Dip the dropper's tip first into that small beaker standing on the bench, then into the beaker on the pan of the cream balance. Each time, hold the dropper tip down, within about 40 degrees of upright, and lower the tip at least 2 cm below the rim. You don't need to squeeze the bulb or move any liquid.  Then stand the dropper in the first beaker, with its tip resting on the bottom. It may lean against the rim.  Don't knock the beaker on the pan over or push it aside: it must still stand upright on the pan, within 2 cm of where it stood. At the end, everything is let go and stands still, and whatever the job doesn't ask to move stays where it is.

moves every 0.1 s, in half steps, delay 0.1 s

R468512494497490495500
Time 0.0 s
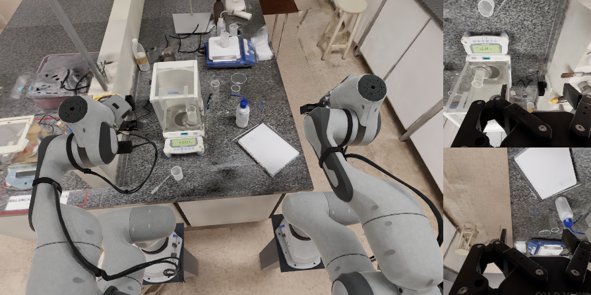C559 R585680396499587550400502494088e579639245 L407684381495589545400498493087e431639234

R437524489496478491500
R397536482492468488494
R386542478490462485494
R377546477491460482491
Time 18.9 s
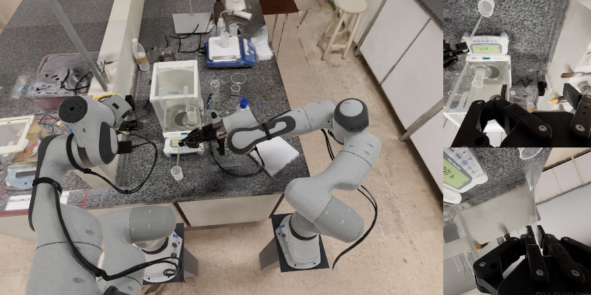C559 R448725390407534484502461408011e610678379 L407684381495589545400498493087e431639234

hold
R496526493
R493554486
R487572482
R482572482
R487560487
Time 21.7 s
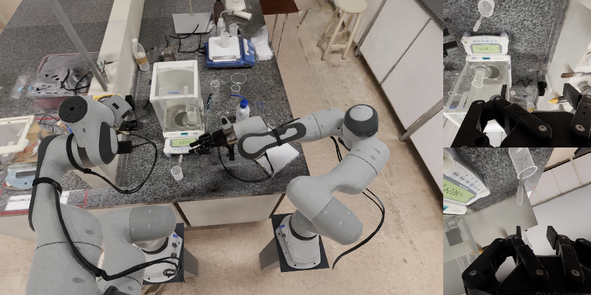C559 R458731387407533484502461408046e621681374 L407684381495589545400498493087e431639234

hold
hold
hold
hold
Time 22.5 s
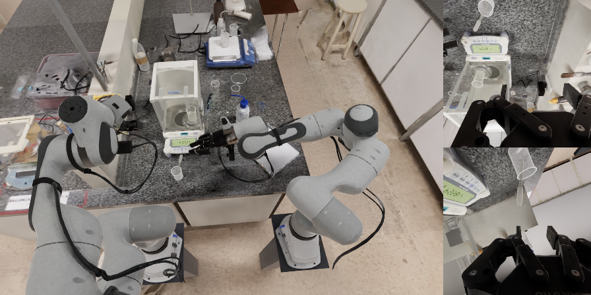C559 R458732387407533484502461408046e621681374 L407684381495589545400498493087e431639234

hold
hold
hold
hold
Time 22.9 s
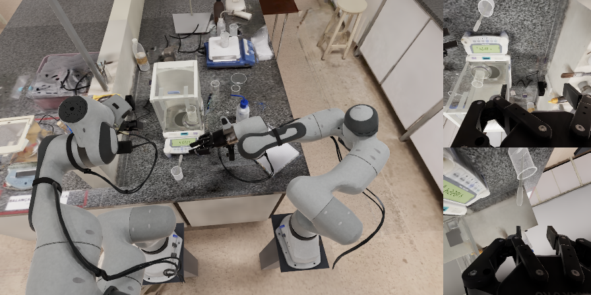C559 R458732387407533484502461408046e621681374 L407684381495589545400498493087e431639234

hold
hold
hold
hold
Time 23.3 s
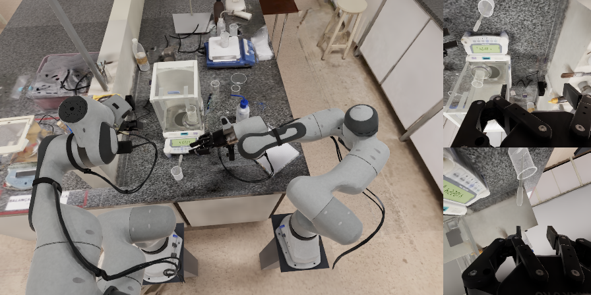C559 R458732387407533484502461408046e621681374 L407684381495589545400498493087e431639234

done
